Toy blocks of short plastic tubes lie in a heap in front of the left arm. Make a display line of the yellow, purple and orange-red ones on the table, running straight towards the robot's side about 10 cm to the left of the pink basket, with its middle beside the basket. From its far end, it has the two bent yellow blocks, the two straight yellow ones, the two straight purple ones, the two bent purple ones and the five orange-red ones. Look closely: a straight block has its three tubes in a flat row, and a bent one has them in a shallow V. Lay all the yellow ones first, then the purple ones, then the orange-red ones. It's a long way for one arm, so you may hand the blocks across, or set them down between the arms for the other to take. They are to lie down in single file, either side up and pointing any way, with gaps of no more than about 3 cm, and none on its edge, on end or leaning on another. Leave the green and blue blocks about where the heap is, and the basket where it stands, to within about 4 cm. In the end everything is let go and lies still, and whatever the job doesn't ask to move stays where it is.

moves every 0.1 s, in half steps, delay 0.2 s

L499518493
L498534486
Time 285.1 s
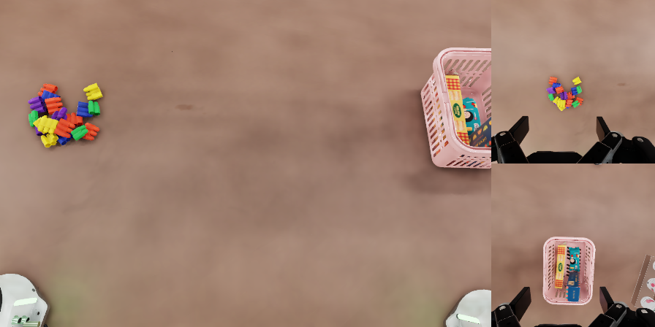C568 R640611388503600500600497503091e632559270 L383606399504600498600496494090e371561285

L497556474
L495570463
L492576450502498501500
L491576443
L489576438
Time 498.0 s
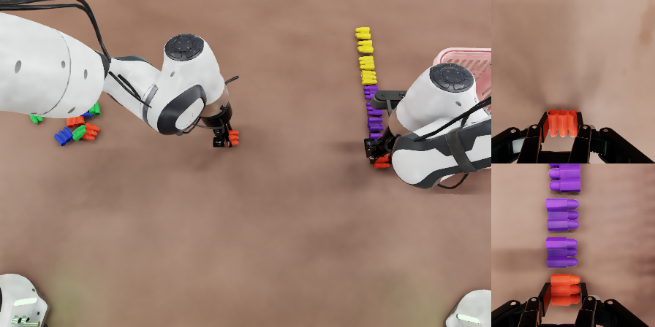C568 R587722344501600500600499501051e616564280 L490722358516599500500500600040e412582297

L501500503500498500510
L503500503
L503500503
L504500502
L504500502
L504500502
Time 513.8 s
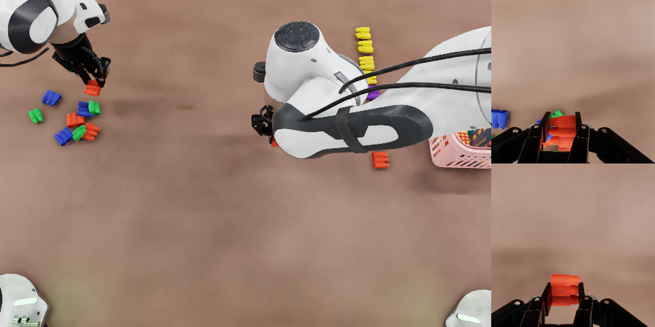C568 R523707350500600500600500503036e597574286 L408705387501600497597498477036e377569298

R587486465 L584504480507490503490
R587486465500502500490 L584506480507490503490
R587488465 L586508480507490503490
R588488468 L585510482507490503490
R588488468 L585512484507490503490
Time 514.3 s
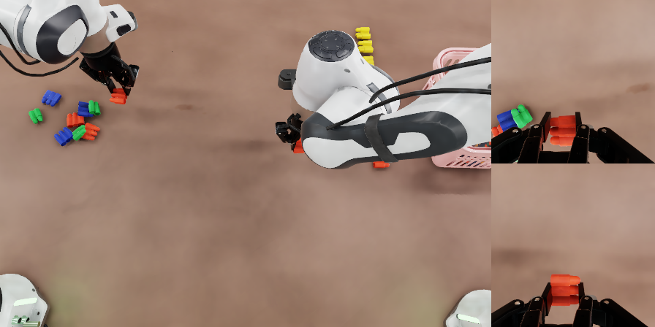C568 R537708346500600499600500503036e603569282 L425705381501600497599498483036e382569297

R586488467 L586514487507492503490
R586486467 L586516489507492503490
R586486467503502499490 L589518493507492503490
R586486467 L592520496505492504490
R587486470 L597522501505492504490
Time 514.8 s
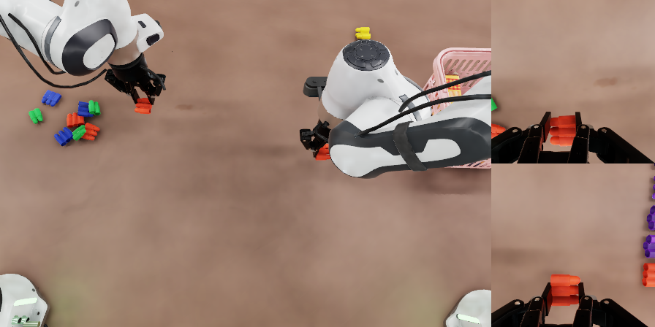C568 R551710342501600499600499503036e609565277 L442705373502600497599498489036e387569296

R587486470 L598524503505492504490
R587486470 L597524501505492504490
R587486470 L595524500505492504490
R587486470504502502490 L596522498504492506490
R586486472 L596522498504492506490
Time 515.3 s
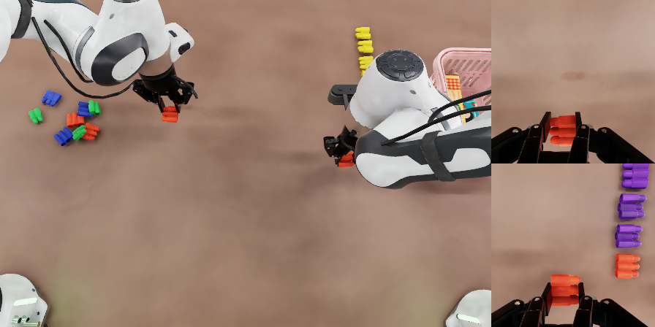C568 R563710338501600498600499502036e614562273 L457706369502600498600497493036e393571296

R586488472 L598522499504494506490
R584488471 L598522499505494504490
R582494470 L598524499505494504490
R580498471 L598526499505494504490
R568508477504502500490 L595534500504494506490
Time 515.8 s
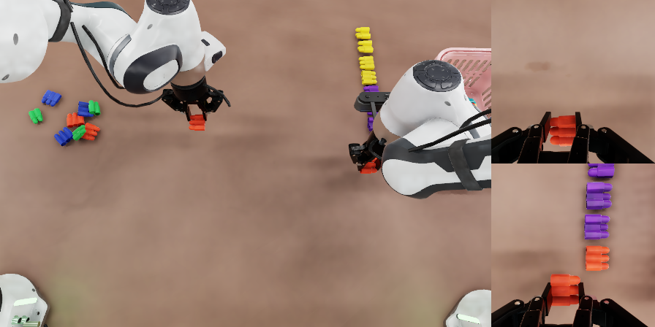C568 R577712334500600499600500502036e618560269 L474707363502600498600498497036e400575297

R556514484 L592538501504494506490
R540510490 L569538508505496504490
R525516494 L552548515506496505490
R517520497 L536556521506496505490
R512524499 L528554526509498504490
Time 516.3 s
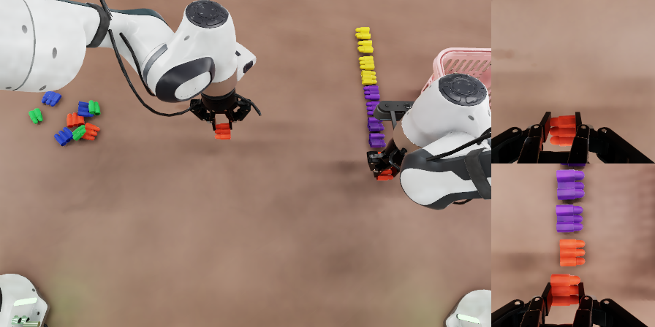C568 R585715332500600500600500501036e620559268 L488710359502600497600498499036e406580299

R512526499 L523554526509498504490
R512526499 L519550526510498502490
R511524501 L516546527510498502490
R511520501 L514544526510498502490
R510514502 L514536526510500502490
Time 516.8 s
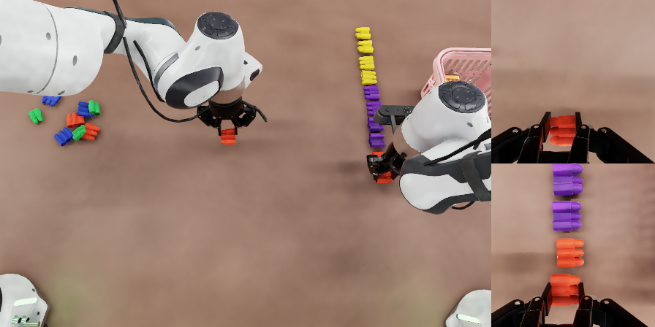C568 R585719331499600500600501500036e618560271 L490716359501600497600499500036e409584302

R511512501 L515534525508500502490
R512512499 L516536523507500503490
R512514499 L517538521507500503490
R512512497 L516536523507500503490
R512508499 L514532522508500502490
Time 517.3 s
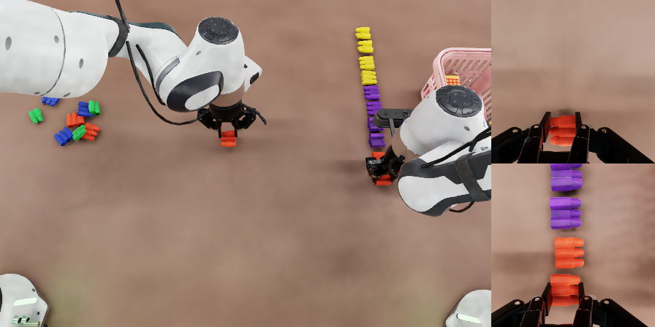C568 R585721331499600500600501500036e618561273 L490719359501600496600499500036e410585302

R512506499 L513526524508500502490
R512502499 L513522524508500502490
R511502501 L513520524508500502490
R511502501 L513520524508500502490
R510502498 L513520519508498502490
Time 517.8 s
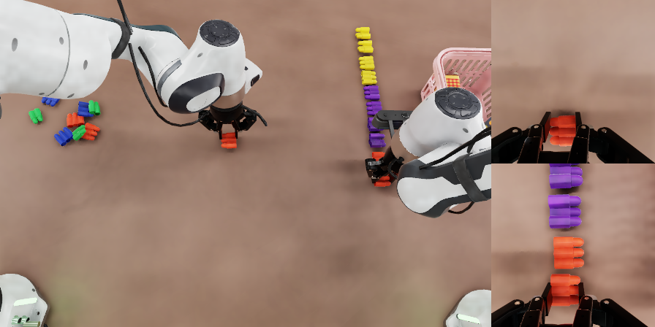C568 R585722331499600500600501501036e617562274 L490720359501600496600499500036e411587303

R504502495 L509516513
R500500496 L506510505
R495500496 L503502503
R495498497
L496498500
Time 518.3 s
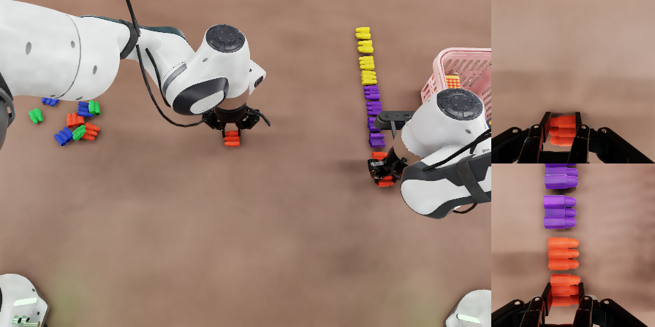C568 R587722331500600501600500502036e617562274 L492723362500600500600500501036e412589304

L496498498
L496498498
L496498498
L496498498
L496498498
L496498498
L496498498
L496498498
L496498498
L496498498
L496498498
L496498498
L496498498
L496498498
R500498500498500499515 L496498498500502500515
R500498500498500499515 L496498498500502500515
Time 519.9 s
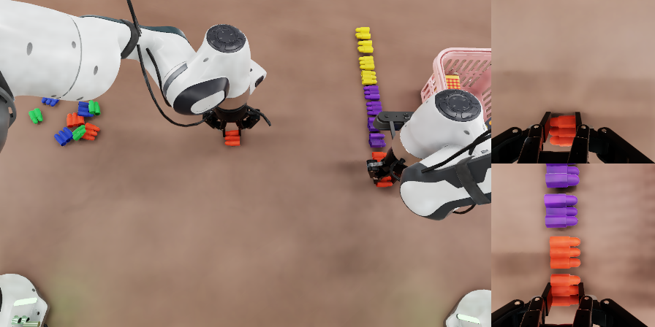C568 R587722331500600501600500501036e617562274 L492723362500600500600500501036e412589304

R500498500498500499515 L496498498500500500515
R500498500498500499508 L497498497500500500509
L499498497
L499496497
L501496498
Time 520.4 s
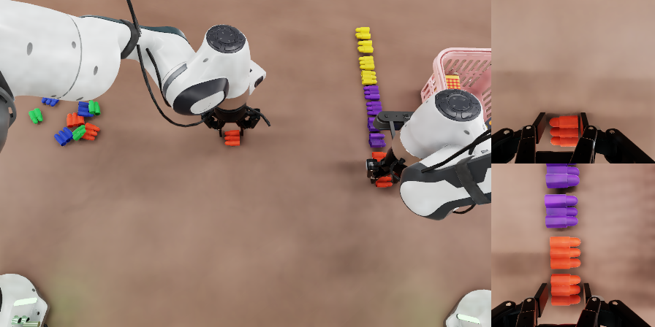C568 R586722331500600501600500501051e617562274 L491723362500600500600500501051e412589304

L501496498
hold
hold
hold
R500478500 L503476499
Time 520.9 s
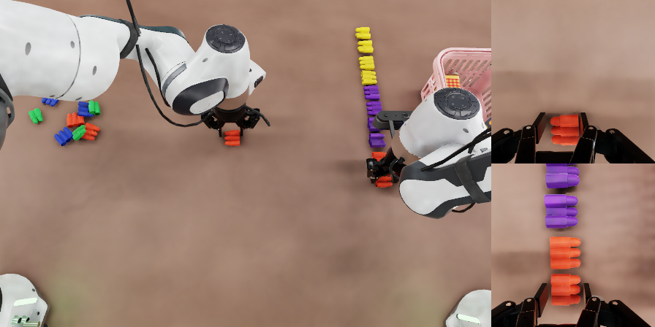C568 R587722331501600500600499501051e618561273 L491723362500600500600500501051e412588304

R500456500 L502454501
R489432504 L487430500498502499500
R480414506 L469416496497504501500
R456424510503500503511 L440430496495510502500
R434442514503502503511 L420448496495518502500
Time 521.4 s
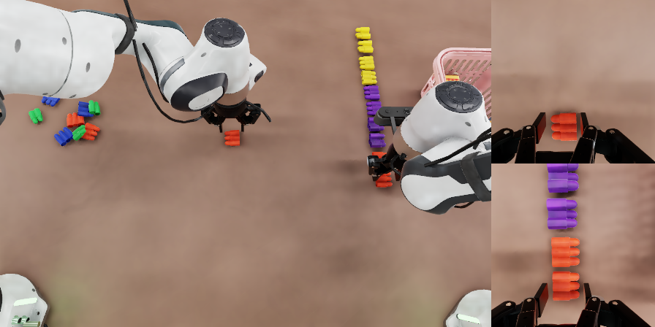C568 R586716332502600499600498501051e619560269 L491715363501600502600499501051e409585302

R416468514500502504510 L406470494493524501500
R406488513 L402486492493526501500
R402502516 L407494492494530499500
R399514519 L413496493495532497500
R397522523495502502500 L417496494495536496500
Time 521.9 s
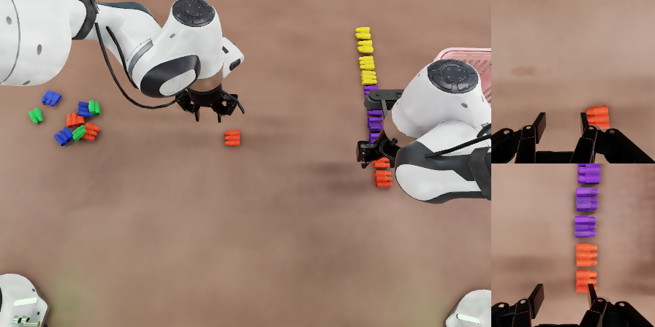C568 R575705335501600502600499502062e620558264 L474709365498600501599502487051e400576299

R398528525 L416494496495536496500
R397528527 L418494497497538497500
R398528530 L417492499497540497500
R398528530 L417490499497540497500
R398528530 L418490501497542497500
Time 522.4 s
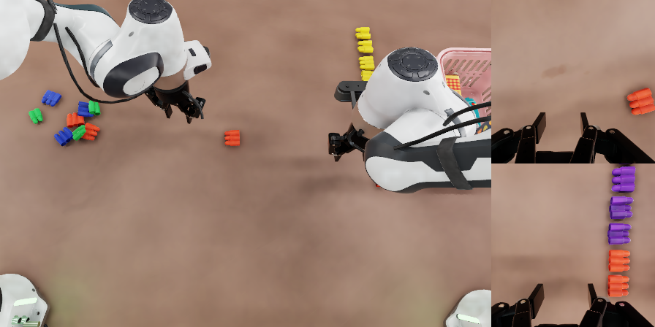C568 R558704339500600501600500501062e615561269 L456710366498600501594502465051e392571297

R399528528 L418490501498542495500
R399528528 L420490502498542495500
R399528528 L420490502498542495500
R399530528 L420490502498542495500
R397530527 L421488503498542495500
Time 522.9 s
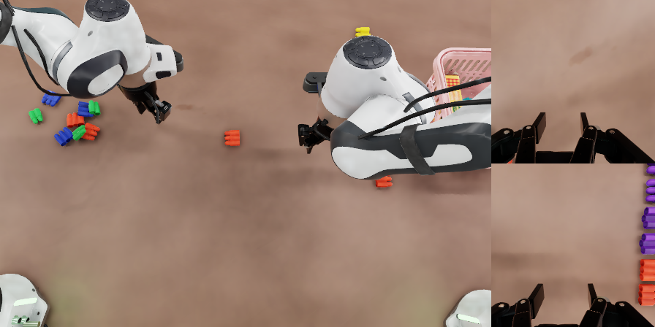C568 R543704344500600501600500501062e608565276 L438710367498600501581502441051e385568294

R397532527 L422488506498542495500
R397532527 L422488506498542495500
R397534527 L424488507498540495500
R397534527 L424488507496538494500
R395534526 L426486508496538494500
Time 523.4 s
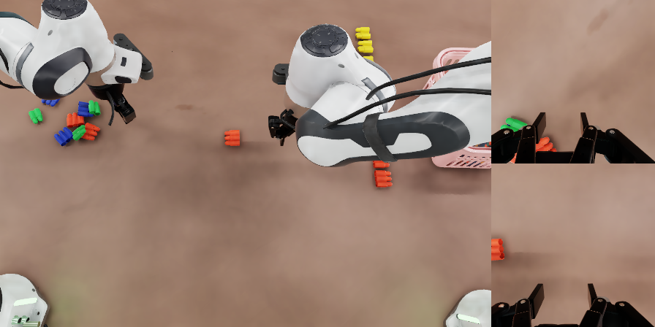C568 R527704348500600501600500501062e601571283 L419710369497600501561502421051e379565291

R395536526 L426486508499536493500
R395536526 L427486510499534493500
R395538526 L425488509499532493500
R400540526 L430488509499528493500
R420540520 L453488511501520494500
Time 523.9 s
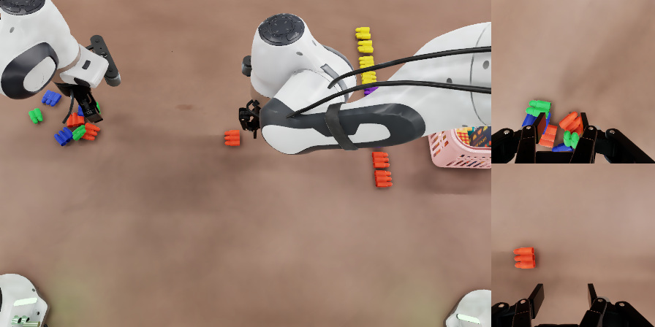C568 R511703353500600501600500501062e593578288 L402710370497600499541501409051e374563289

R430542518 L462490511501516494500
R440544516 L469492510501514494500
R443542513 L471492511501512494500
R448542511 L473492512501510494500
R459540507 L483492512501506494500
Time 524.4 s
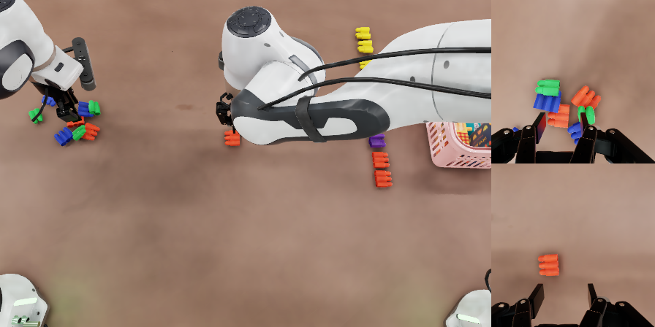C568 R500704356500600500600500501062e587585291 L392710370497600499529500404051e371563288

R464542506 L488494512501504494500
R470544504 L492496512501502494500
R471546502 L492500512501502494500
R471548502 L492502512501502494500
R471550502 L491504514501504494500
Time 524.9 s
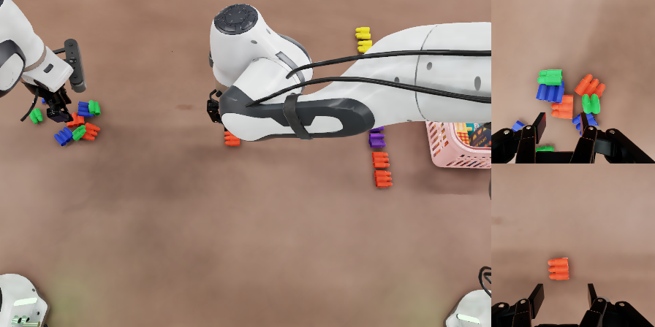C568 R496705357500600500600500501062e585589293 L387711370497600499526500403051e370563288

R471550502 L491506514501504494500
R475546502 L496504514501502494500
R479542501 L500504513
R483540499 L504502515
R486538498 L506500516
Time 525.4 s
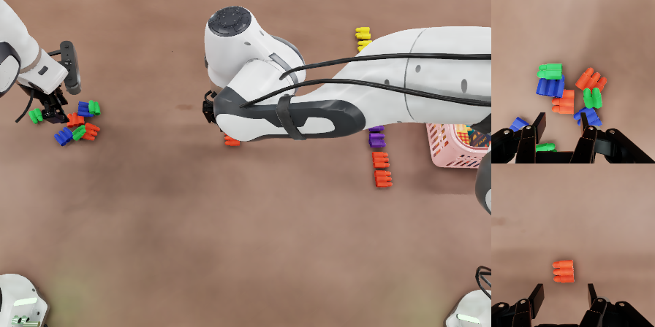C568 R494707358500600500600500501062e583591294 L385711370498600500525500403051e369563288

R486536496 L506500516
R486536496 L506500516
R487534499 L506500516
R491526500 L505502513
R494514504 L506502511
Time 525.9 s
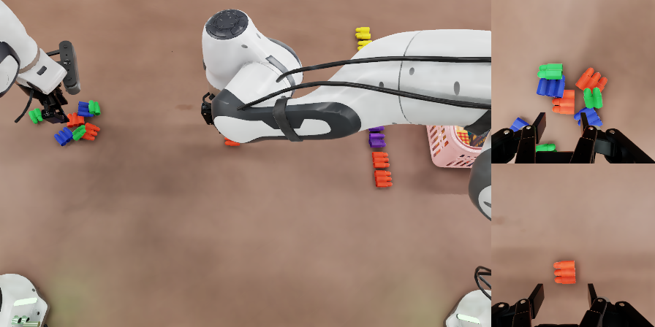C568 R493710357501600500600499501062e582593294 L385711370499600500524500403051e369563288

R496502505 L507502510
R498492504 L506504507
R499490502 L505504504
R503494499 L502504501
R503496497
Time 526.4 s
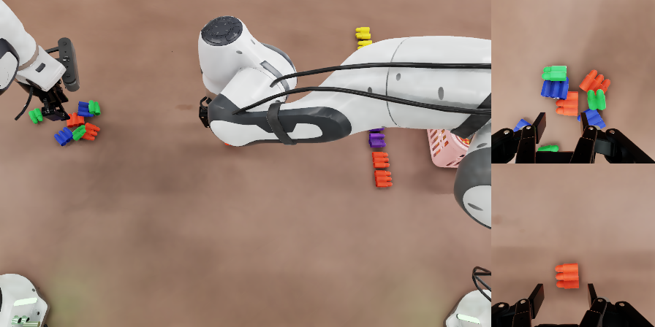C568 R491712358501600500600499501062e580596295 L385711372500600501525500403051e369563289

R504496495
R504496495
R504496495 L499498497
R504496495 L499498497
R504498495 L499498497
R504498495 L499498497
R504498495
R503500497
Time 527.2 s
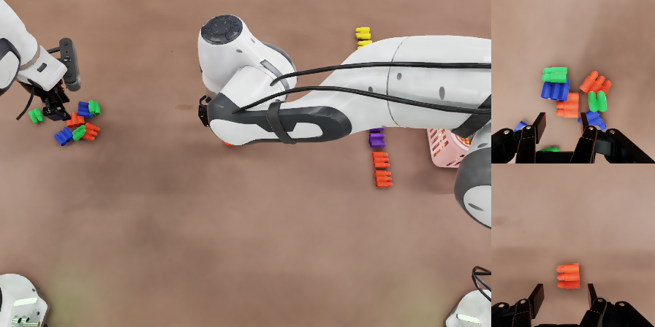C568 R492712358501600500600499501062e580596295 L386712372501600500525500403051e369563290

hold
hold
hold
hold
hold
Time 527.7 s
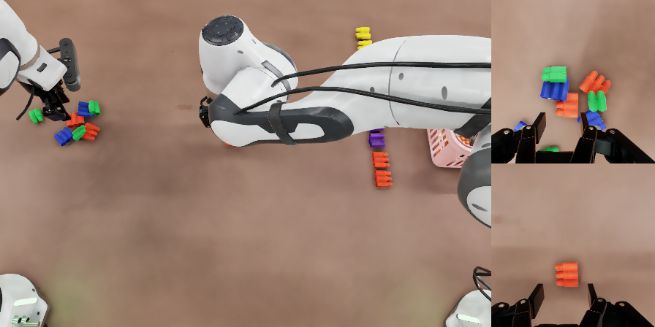C568 R492711358501600500600499501062e580595295 L386712372501600500525500403051e369563290

hold
R499514506502498501500 L498510504501502503500
R497528512504494502500 L498524510503504503500
R497542512502492501500 L498538510503506503500
R496554509502492501500 L499552513503506503500
R494556508500494500500 L500558513
R493556510500494500500 L500560513
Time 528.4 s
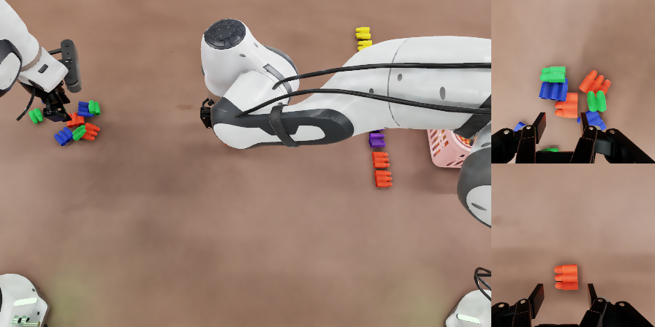C568 R492714358500600501600500502062e580596295 L386714372500600500523500403051e369564291

R495548506498494499500 L503552508503500499500
R493538506498494499500 L504544502501498498500
R490526507498494499500 L504530502
R490518508500494500500 L502520505
R487512509500494500500 L500514509
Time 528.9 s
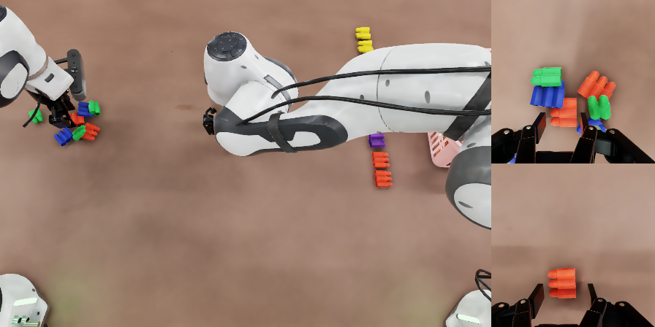C568 R493721357501600500600499502062e579598296 L386721371500600498522498402051e368567296

R486512511500494500500 L501512512
R486512511500494500500 L499512511
R486512511500494500500 L500512509
R487512509 L499510506
R490510507 L498508504
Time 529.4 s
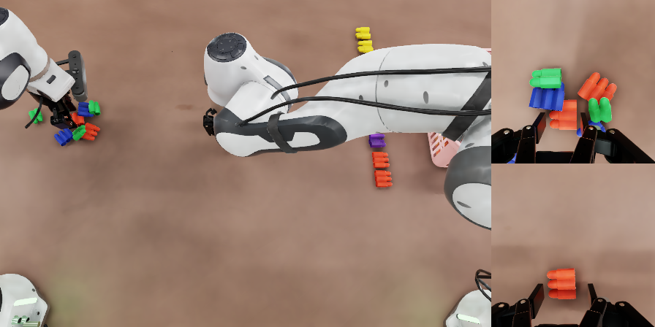C568 R493722358500600500600500503062e579600297 L386722372500600499522499403051e368568297

R495506502500498500460 L499502502500500500460
R498502499500498500460 L500498500500500500460
R501496498498500499460 L501496498500500500460
R503494497498500499460 L503496499500502500464
R503496497498500499464 L502496496500502500464
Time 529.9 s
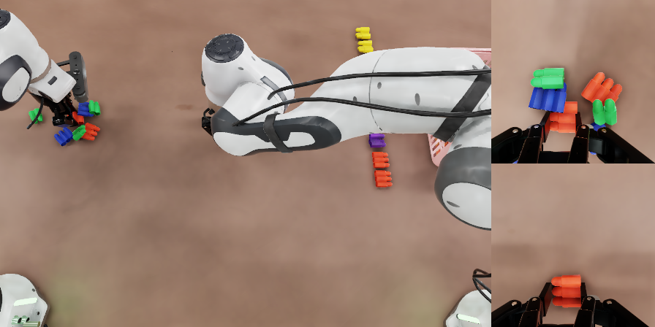C568 R491723359500600500600500505036e578602297 L386723372500600500523500403036e367568298

R504498495500500500464 L502496496500500500464
R504498495500500500464 L499496497
R504498495 L499498497
R504498495 L499498497
R504498495 L499498497
R504498495 L499498497
R504490495 L489496499
R503480497 L480494500
R503460497 L476474500
R503444497 L478454501
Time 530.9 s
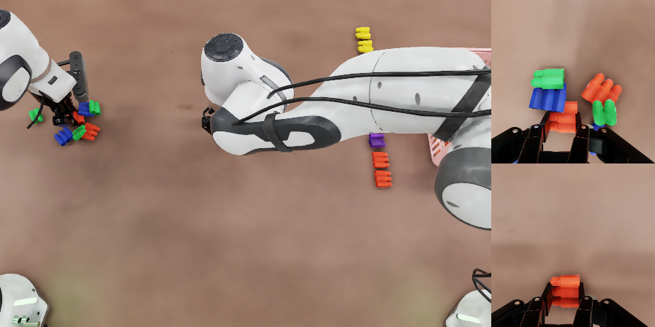C568 R491723359500600500600500505036e578601297 L385723372500600500523500403036e367568298

R504424495 L485424500
R506410492 L492400494
R505404489 L497388492
R506404487 L501384487
R506432487 L504416486
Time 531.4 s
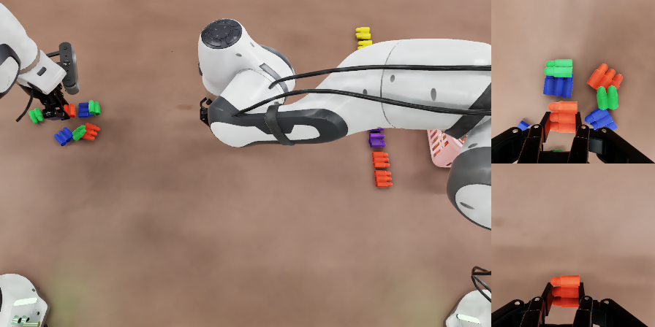C568 R491711360501600502600499505036e580597295 L382713374499600500523500403036e367565292

R506462487 L505450485
R504488486 L506480483
R504502486495502502490 L507498481496502494490
R501504487495502502490 L508502482496502494490
R500500491495502502490 L506500487
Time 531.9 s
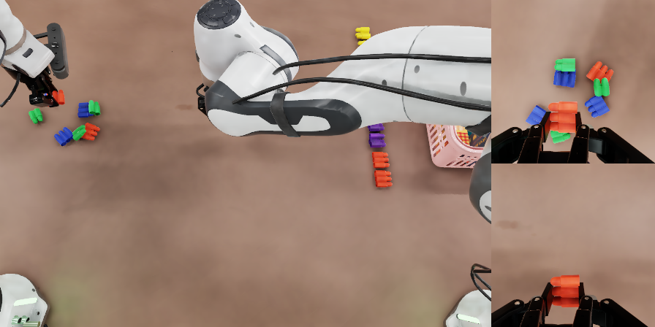C568 R492703360502600502600498505036e582592293 L382702374498600501523501403036e369561283

R495494496 L503496493
R496494498 L502494496
R497494501 L501492498
R499494502 L500492500
R500496500 L500494500
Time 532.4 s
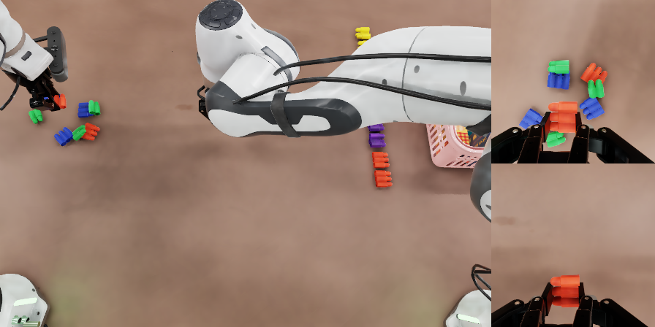C568 R492703358501600500600499504036e582592293 L383703373500600500522499403036e369560283

hold
hold
hold
hold
hold
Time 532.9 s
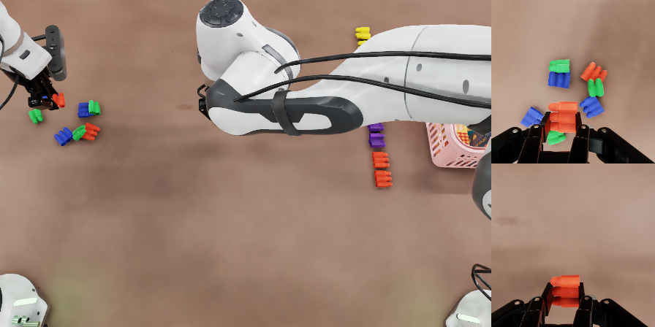C568 R492702358501600500600499504036e583591293 L382702372500600500522500403036e370560282

hold
R519502493 L523504498500496500490
R537504486 L546506495500492500490
R562506476 L570506491500484500490
R579506468 L586508489500478500490
R588504463 L593510490500474500490
R592502459 L591512489500472500490
R591500456 L587514492500468500490
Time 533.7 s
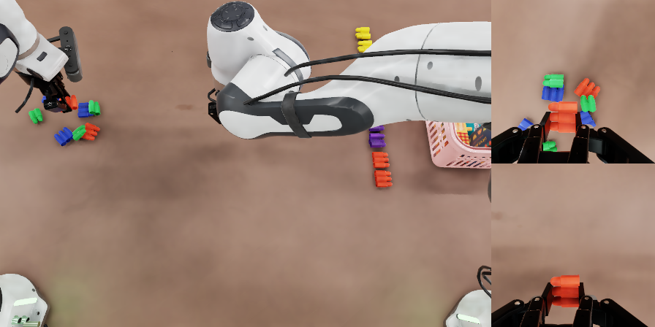C568 R500704356502600499600498505036e586586292 L394702370500600500530500405036e372560282

R591500456 L587516494500468500490
R589502455 L587518498499466502490
R588502457503502503490 L590520502499464502490
R587502459503502503490 L591522507499464502490
R587502459504502506490 L592524512499462502490
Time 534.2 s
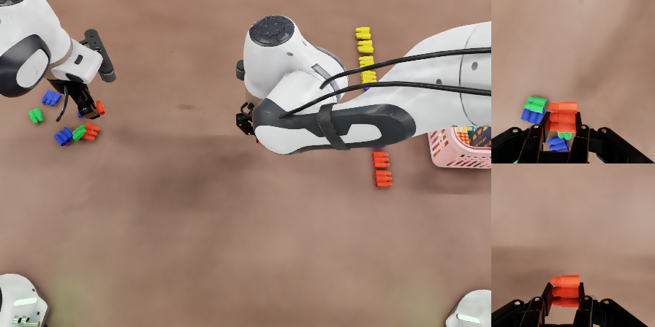C568 R516705349503600499600497504036e594577287 L411702365501600500549499413036e376560282

R585500460504502506490 L591524513501462503490
R587500461505502504490 L591524513501462503490
R587498461505502504490 L591524513500462504490
R584498462505502504490 L590524515500460504490
R584498462505502504490 L590524515500460504490
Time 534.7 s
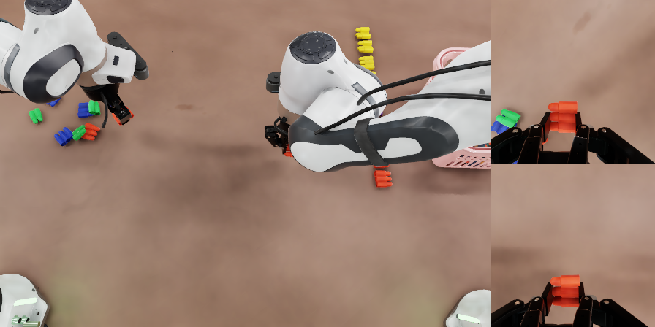C568 R533707342503600498600497503036e602569280 L430703362502600500570499429036e380562285

R584496462505502504490 L589526517500460504490
R583496464505502504490 L587528516500460504490
R583496464505500504490 L586528518500460504490
R582496465505500504490 L586528518500460504490
R582494465506502505490 L588528519500462504490
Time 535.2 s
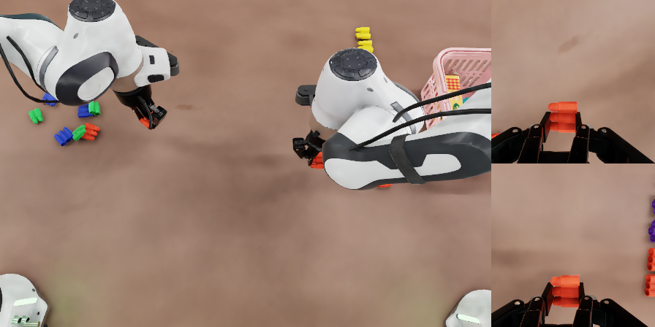C568 R547708335503600498600497502036e608564275 L445704359502600499585498447036e385564288

R581494467506502505490 L588530519502462505490
R583494468506502505490 L588530519502462505490
R583494468506502505490 L588532519502464505490
R585494469506502505490 L590532520502464505490
R584492471506502505490 L589532522502466505490
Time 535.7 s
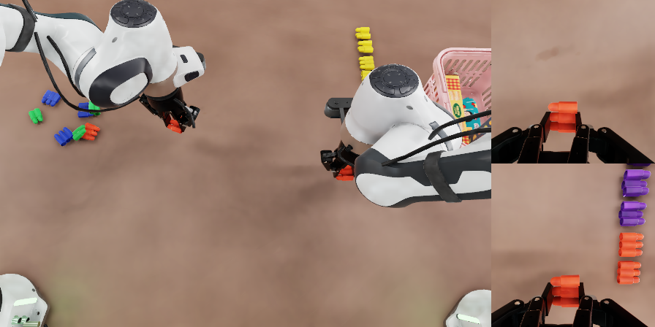C568 R563710328503600497600497502036e615560267 L464705356503600498596497471036e392569292

R584492471506500505490 L589532522504468506490
R583494473509500504490 L589534522503470508490
R583496473509502504490 L590538520503472508490
R580504475509502504490 L587544521504474506490
R574510479509502504490 L581552524504476506490
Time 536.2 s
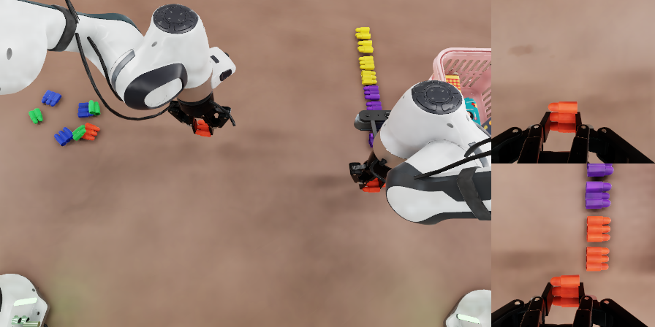C568 R576711322502600497600498501036e620558261 L479706354503600498599497489036e399573295

R552506489507500503490 L557550529506484507490
R531516499507500503490 L539560534506488507490
R516520508509500504490 L525566536507492508490
R509522513509500504490 L517564534508492506490
R506530511507500503490 L512564532506494505490
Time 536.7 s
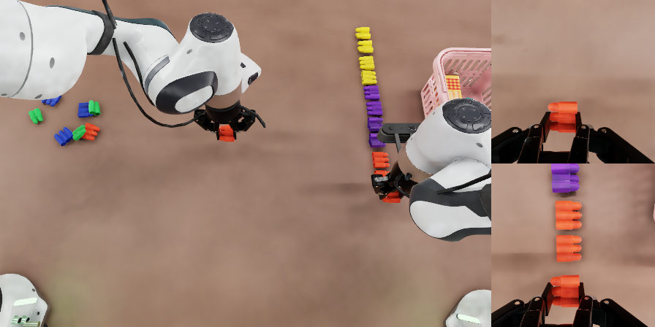C568 R586714318502600498600498501036e622557259 L490710353503600497600497498036e406578298

R505532513 L510558531507496503490
R503532512 L507554532507498503490
R502532514 L507552532509498504490
R500524513 L507544532509498504490
R500522513 L509544528507498503490
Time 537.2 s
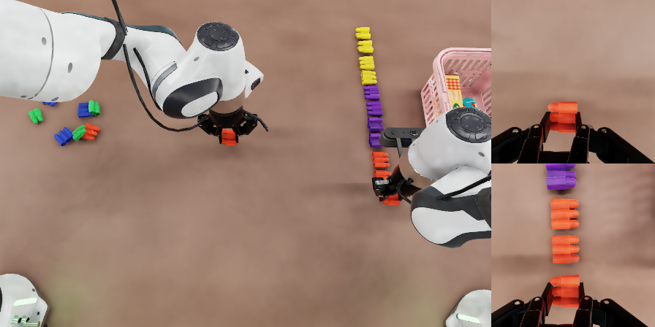C568 R587718317501600499600499500036e621558262 L490716353502600497600498500036e408582300

R501520512 L510544527507498503490
R501522512504498502490 L508548526507498503490
R501518512 L508546526507498503490
R501514512 L507542528507498503490
R500510513 L506536529507498503490
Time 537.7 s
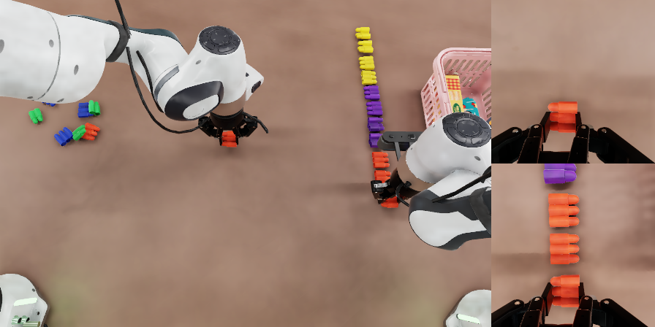C568 R587721317501600499600499500036e619559265 L490718353501600496600499500036e409583301

R500508515 L508532530508498502490
R500506515 L506530529508498502490
R500506515 L506530529507498503490
R500506513 L504530524507500503490
R500506509 L506524516
